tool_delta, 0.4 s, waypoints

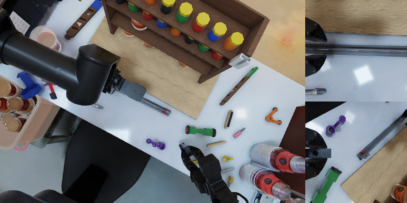R 194 721 -120, -22 86 47, 91 0 42, 18. L -83 783 134, 2 100 4, -44 5 -89, 26. Camera 840, 9 99 9, 100 -9 0

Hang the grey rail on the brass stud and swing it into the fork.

R582546471476543504482 L500500500500500500499
